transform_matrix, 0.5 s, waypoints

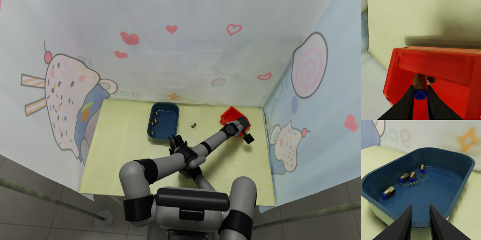R 412 104 76, 82 54 -18, 55 -84 0, 20. L 538 -288 54, 50 -35 -79, -42 70 -58, 15. Camera -100 34 1182, 49 2 -87, 8 -100 2
right matrix: 0.151 0.547 0.823 0.412 0.100 -0.837 0.538 0.104 0.983 0.002 -0.181 0.076; gripper: 0.020
left matrix: -0.756 -0.417 0.504 0.538 -0.621 0.700 -0.353 -0.288 -0.206 -0.580 -0.788 0.054; gripper: 0.015

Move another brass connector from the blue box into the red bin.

right matrix: 0.175 0.551 0.816 0.407 0.118 -0.834 0.539 0.104 0.977 0.002 -0.211 0.067
left matrix: -0.758 -0.416 0.502 0.538 -0.620 0.699 -0.356 -0.289 -0.203 -0.581 -0.788 0.056; gripper: 0.026
